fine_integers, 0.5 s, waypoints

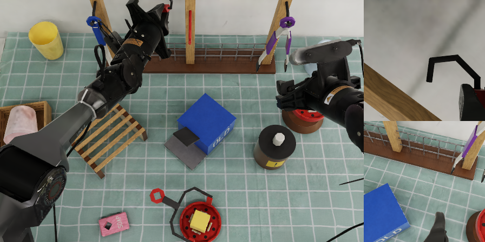R 355 -201 254, 68 19 -71, 28 -96 1, 64. L 561 69 207, 93 -28 -23, 35 47 81, 11. Camera -4 -1 862, 41 2 -91, 2 -100 -2
35540,-20138,25387,-27899,-4077,-11455,6355,56053,6915,20696,10951,14724,4936,1142

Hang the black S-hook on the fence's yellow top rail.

39527,-24410,22061,-28598,-2461,-11677,8236,55918,7041,20659,10947,14731,4922,2642
